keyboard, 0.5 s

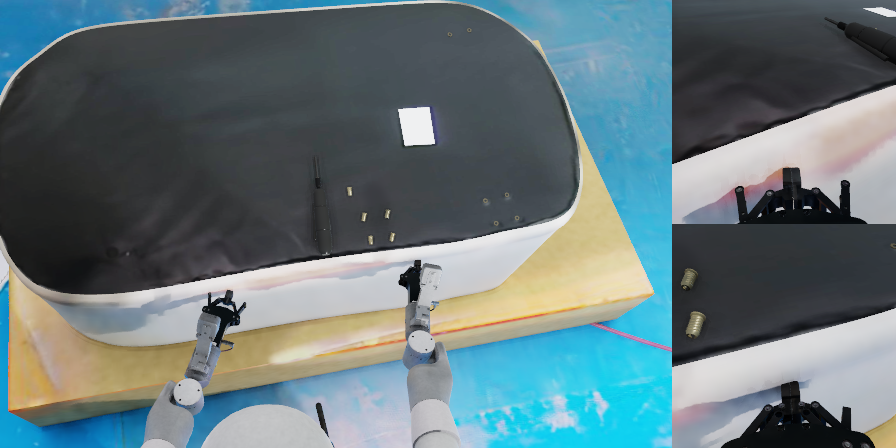R 334 1428 622, 11 29 95, 99 -2 -11, 0. L -123 1430 526, 25 10 96, 97 0 -25, 0. Camera 2143, 8 89 45, 100 -9 0

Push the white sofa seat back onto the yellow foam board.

R> a1 f1 s1 L> d4 f6 s3 k1
